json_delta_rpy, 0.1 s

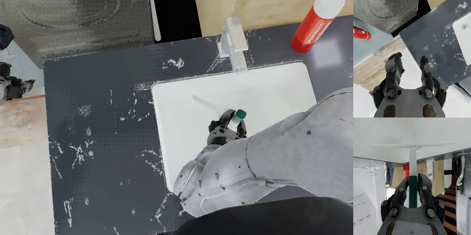R 391 -134 92, 63 -47 -62, 62 79 3, 22. L 528 331 199, 43 -26 -86, -50 -87 1, 44. Camera 188 41 928, 27 -4 -96, -16 -99 0

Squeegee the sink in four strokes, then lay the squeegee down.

{"right": {"position": {"x": 2.1, "y": -1.2, "z": 0.9}, "rotation": {"roll": -0.6, "pitch": -0.5, "yaw": 3.6}, "grip": 0.00}}
